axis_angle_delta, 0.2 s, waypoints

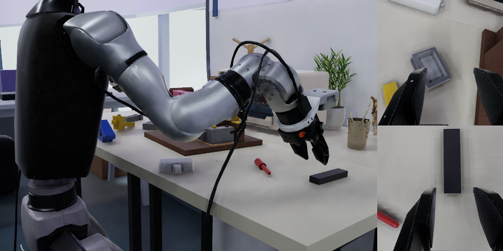R 334 -306 50, 60 1 -80, 0 -100 -1, 37. L 307 302 109, 81 0 -58, 15 -96 22, 47. Camera -232 -733 236, 55 81 -19, 83 -56 0

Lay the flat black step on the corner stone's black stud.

right position: 0.0 0.0 0.0; rotation: -0.21 0.63 -0.75 0.1; gripper: 3.8
left position: 0.0 0.0 0.0; gripper: 4.7
